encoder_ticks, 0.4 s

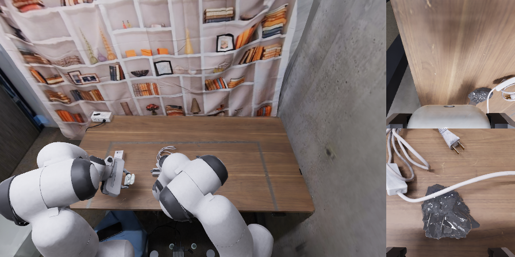R joints 56 32 -20 -131 3 175 81, 478 52 68, 29 0 -96, 1 -100 0, 69. L joints 11 6 8 -147 -57 123 13, 402 274 155, 7 -71 -70, 100 9 0, 60. Camera -130 -68 1141, 67 0 -74, 0 -100 0
2681,2410,1816,554,2084,4035,2969,69,2171,2118,2134,381,1404,3446,2199,60

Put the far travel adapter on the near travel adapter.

2695,2431,1813,595,2091,3999,2991,70,2171,2118,2134,380,1404,3446,2199,57
